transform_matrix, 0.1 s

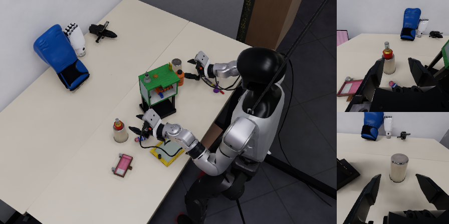R 369 -190 68, 94 15 -31, 16 -99 0, 80. L 381 195 121, 97 9 -21, 9 -100 0, 52. Camera -96 729 1237, 29 -48 -83, -85 -52 0
right matrix: 0.305 0.158 0.939 0.369 0.045 -0.987 0.151 -0.190 0.951 -0.004 -0.309 0.068; gripper: 0.080
left matrix: 0.206 0.089 0.975 0.381 0.019 -0.996 0.087 0.195 0.978 0.001 -0.207 0.121; gripper: 0.052

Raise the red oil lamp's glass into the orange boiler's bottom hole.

right matrix: 0.302 0.147 0.942 0.372 0.041 -0.989 0.142 -0.193 0.953 -0.004 -0.304 0.071; gripper: 0.082
left matrix: 0.189 0.148 0.971 0.389 0.022 -0.989 0.147 0.205 0.982 -0.006 -0.190 0.118; gripper: 0.058
